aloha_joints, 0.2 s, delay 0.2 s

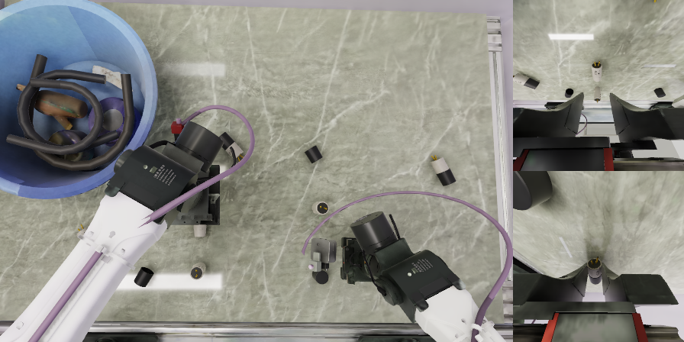R joints 27 89 44 -47 0 -62, 200 -239 18, -2 -1 -100, 100 -3 -2, 26. L joints -29 113 93 -73 1 -29, 280 129 102, -5 0 -100, 2 -100 0, 56. Camera 307 29 701, 10 -3 -99, 2 -100 3
[-0.498, 1.966, 1.627, -1.276, 0.019, -0.514, 0.65, 0.463, 1.545, 0.775, -0.825, 0.003, -1.077, 0.31]

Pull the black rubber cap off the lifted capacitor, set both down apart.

[-0.498, 1.966, 1.627, -1.276, 0.019, -0.514, 0.65, 0.464, 1.715, 1.243, -1.224, -0.122, -0.510, 0.00]
